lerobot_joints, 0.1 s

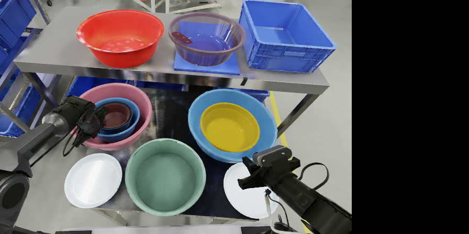R joints 50 35 -35 -37 55 38, 199 -237 215, 78 17 -61, -31 94 -14, 24. L joints -10 95 -66 12 52 -79, 356 277 100, 25 14 -96, -87 48 -16, 3. Camera -14 8 701, 60 -4 -80, -1 -100 4
{"right_j1.pos": 49.8, "right_j2.pos": 34.9, "right_j3.pos": -35.2, "right_j4.pos": -37.4, "right_j5.pos": 54.9, "right_j6.pos": 37.9, "right_grip.pos": 28, "left_j1.pos": -10.0, "left_j2.pos": 95.3, "left_j3.pos": -65.8, "left_j4.pos": 12.1, "left_j5.pos": 52.0, "left_j6.pos": -78.7, "left_grip.pos": 4}

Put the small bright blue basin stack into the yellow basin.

{"right_j1.pos": 49.8, "right_j2.pos": 34.9, "right_j3.pos": -35.2, "right_j4.pos": -37.4, "right_j5.pos": 54.9, "right_j6.pos": 37.9, "right_grip.pos": 28, "left_j1.pos": -9.8, "left_j2.pos": 91.5, "left_j3.pos": -65.3, "left_j4.pos": 11.0, "left_j5.pos": 48.2, "left_j6.pos": -78.4, "left_grip.pos": 0}
